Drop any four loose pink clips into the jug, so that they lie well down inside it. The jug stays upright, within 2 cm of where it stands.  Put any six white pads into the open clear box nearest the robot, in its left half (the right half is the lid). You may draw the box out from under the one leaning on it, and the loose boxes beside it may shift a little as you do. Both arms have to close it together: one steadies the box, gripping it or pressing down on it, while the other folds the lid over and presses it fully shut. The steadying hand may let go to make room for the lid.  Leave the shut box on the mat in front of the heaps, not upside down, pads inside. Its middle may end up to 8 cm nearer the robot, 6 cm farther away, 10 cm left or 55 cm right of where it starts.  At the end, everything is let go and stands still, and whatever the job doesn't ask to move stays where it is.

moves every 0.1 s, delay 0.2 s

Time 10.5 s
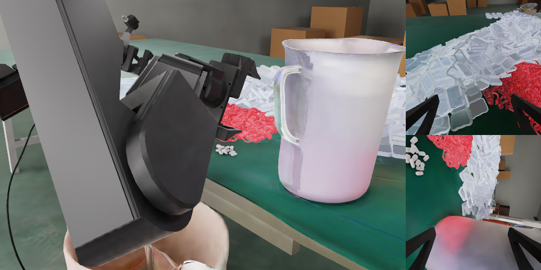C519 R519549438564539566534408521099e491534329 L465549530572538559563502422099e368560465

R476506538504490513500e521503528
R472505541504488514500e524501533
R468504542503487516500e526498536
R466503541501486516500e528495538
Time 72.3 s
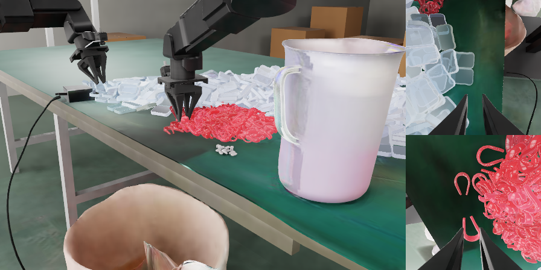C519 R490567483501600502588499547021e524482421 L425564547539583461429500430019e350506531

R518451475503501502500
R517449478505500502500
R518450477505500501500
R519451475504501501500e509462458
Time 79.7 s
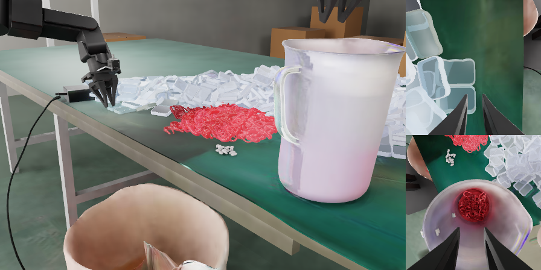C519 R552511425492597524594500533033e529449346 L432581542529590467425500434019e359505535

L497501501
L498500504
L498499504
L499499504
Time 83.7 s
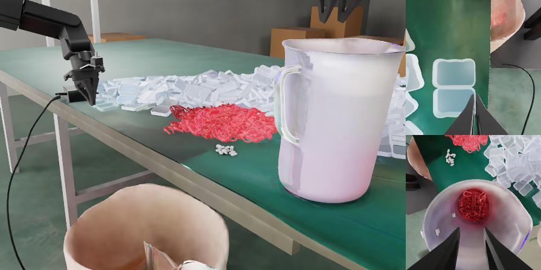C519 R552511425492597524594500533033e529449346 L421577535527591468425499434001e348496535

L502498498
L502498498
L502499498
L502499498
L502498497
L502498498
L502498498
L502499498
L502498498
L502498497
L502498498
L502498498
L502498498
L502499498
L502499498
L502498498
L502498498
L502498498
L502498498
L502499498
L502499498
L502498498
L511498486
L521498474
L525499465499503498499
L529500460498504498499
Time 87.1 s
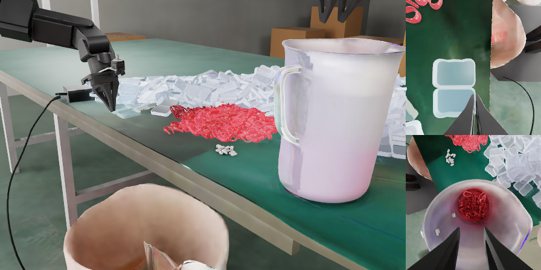C519 R552511425492597524594500533033e529449346 L442576510527591469425500434001e359507534

L528496461498503497499e522524493
L526497463499503498499e523524492
L526497461497503498499
L524498460497503499499
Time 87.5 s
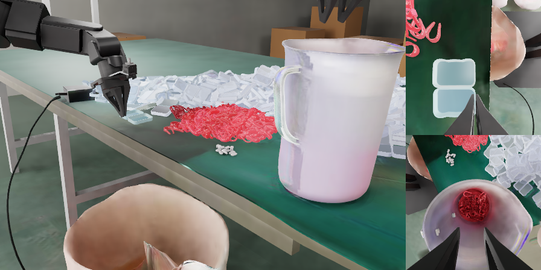C519 R552511425492597524594500533033e529449346 L452576499527592470424501435001e367515532

L524498462
L525498461498503499499
L526497462498503498499
L526498464498502498499
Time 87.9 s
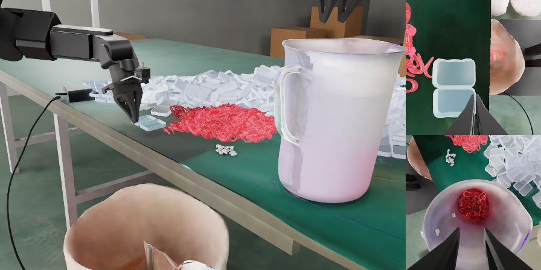C519 R552511425492597524594500533033e529449346 L461577487526591469424500435001e377522529

L524499466
L516499478
L513502482
L513506486
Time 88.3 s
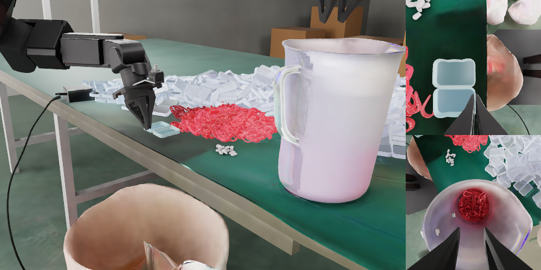C519 R552511425492597524594500533033e529449346 L469576474527590466423499436001e386528525

L514507483
L513506482
L509506487
L507505491
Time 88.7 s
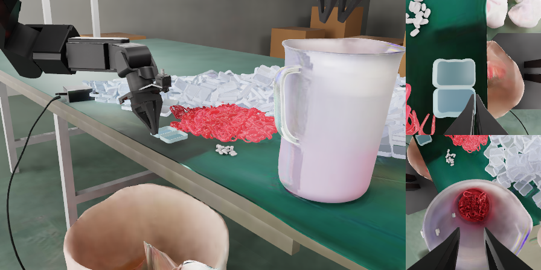C519 R552511425492597524594500533033e529449346 L474578470528590466423500436001e391531522

L506505491
L504503492
L502505495
L501508496
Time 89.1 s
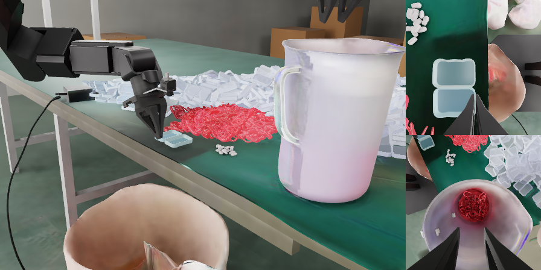C519 R552511425492597524594500533033e529449346 L475579468528590467423500436001e393533520

L501510496
L500508495
L500506494
L499504494
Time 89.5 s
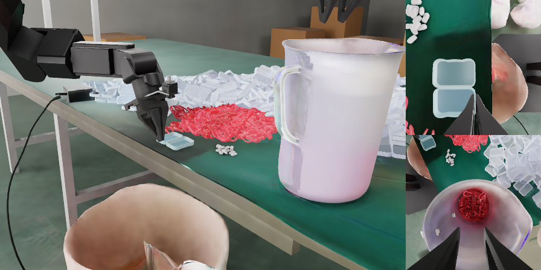C519 R552511425492597524594500533033e529449346 L476581469528590468424501436001e394533520

L499504493
L499503493
L499503493
L499503493
L499503493
L499503493
L499503495
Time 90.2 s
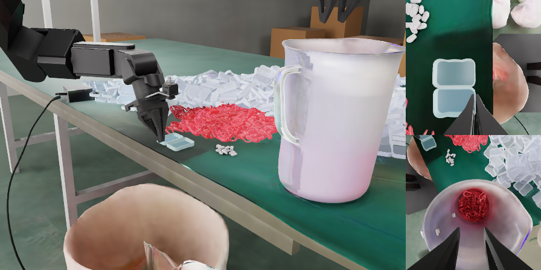C519 R552511425492597524594500533033e529449346 L476581469528590468423501436001e394533520

L499502497
hold
hold
hold
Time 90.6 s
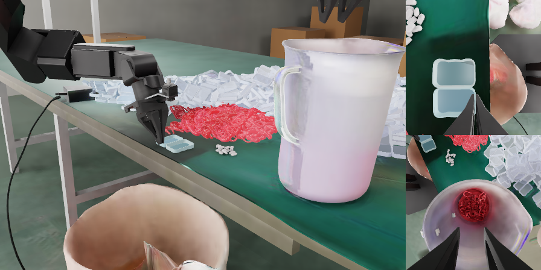C519 R552511425492597524594500533033e529449346 L476582467527590467423500436001e394534519

L500501500500501500519
L500500500500501500519
L502498502500500500515
L504495504
L505487504
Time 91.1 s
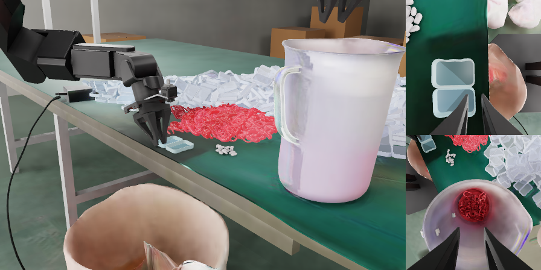C519 R552511425492597524594500533033e529449346 L476582467527590467423500437019e394533519

L505480503
L523471503503505500500
L539465501506511501500
L553471503507511499500
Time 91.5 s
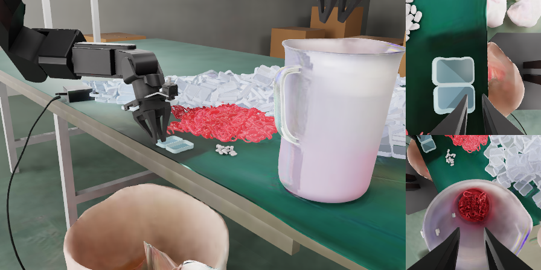C519 R552511425492597524594500533033e529449346 L478576468522592468420498441019e402530520

L546486503505508501500
L534499506505505504500e546472500
L521501508503502503500e529476503
L521498509504503502500
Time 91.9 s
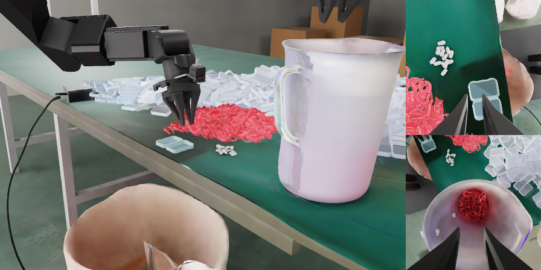C519 R552511425492597524594500533033e529449346 L493572466517594471413500450019e418524519

L520501505503504502500
L524499502503503501500
L521496503502502500500
L516498506502502501500e519483498
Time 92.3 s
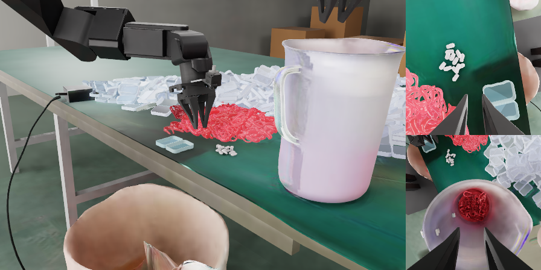C519 R552511425492597524594500533033e529449346 L500572467513596473410500456019e428518518

L513500508503501501500e516484499
L512498507503501500500
L510497503501501500500
L507500503
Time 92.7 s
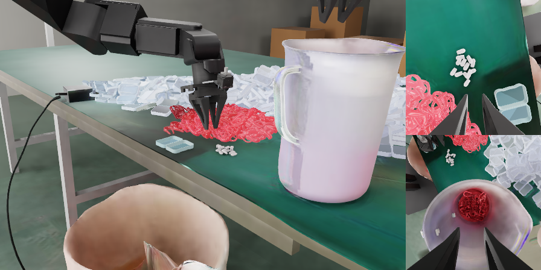C519 R552511425492597524594500533033e529449346 L505573467511596475409499459019e434514516

L505501504
L503502504
L503500503
L502499502
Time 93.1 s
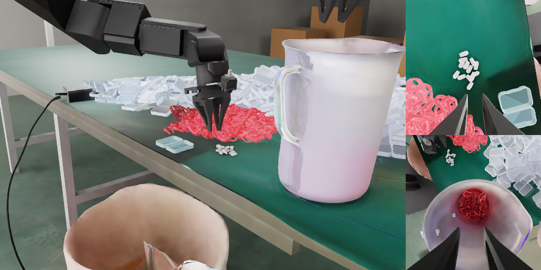C519 R552511425492597524594500533033e529449346 L506574468511596475409499459019e435514515

L502498501
L502498501
L502497501
L502497501
L502498501
L502498501
L502497501
L502497501
L502498501
L502498501
L502498502
L502497502
L502497502
L502498501
L502498501
L502498501
L502497502
L502498502
L501498502
L501498501
L501498501
L501497501
L501497501
L504501500500508499500
L506505499500516499500
L508506503502514500500
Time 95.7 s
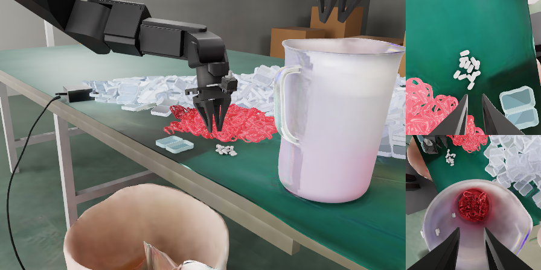C519 R552511425492597524594500533033e529449346 L506575467510596474407500464019e437513514

L507503505502511500500
L504503506501509500500
L504504506501504500500
L504503504
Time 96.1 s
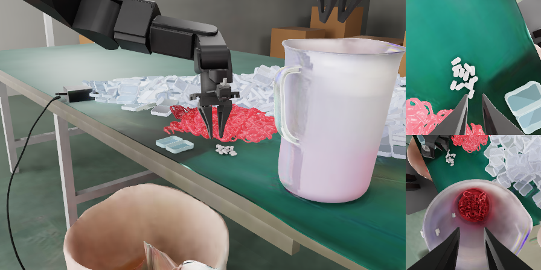C519 R552511425492597524594500533033e529449346 L507579467504596473401500484019e442510511

L503504502
L502503502
hold
hold
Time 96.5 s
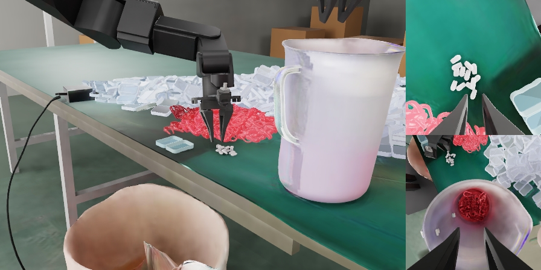C519 R552511425492597524594500533033e529449346 L508581467505596474401500484019e443510510

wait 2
L500501500
L500503500
L501506500
L500508500
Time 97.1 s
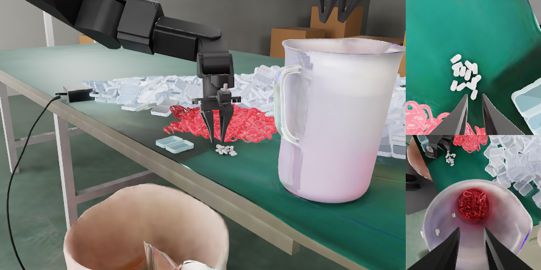C519 R552511425492597524594500533033e529449346 L508581468505596474401501484019e444510510

L499507499
L498505499
L498503498
L499502498
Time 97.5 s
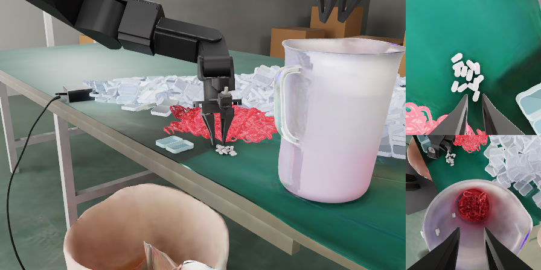C519 R552511425492597524594500533033e529449346 L508583468505597474401501484019e444510509

L499502498
L499502498
L498502498
L498502499
L498502498
L498501498
L498502498
L498502498
L498502498
L498502498
L498502498
L498502498
L498501498
L498501498
L499501498
L499501498
L499501498
L499501499
L499501498
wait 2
L499501499
L499502499
L499502499
L499502499
L499502499
L498502499
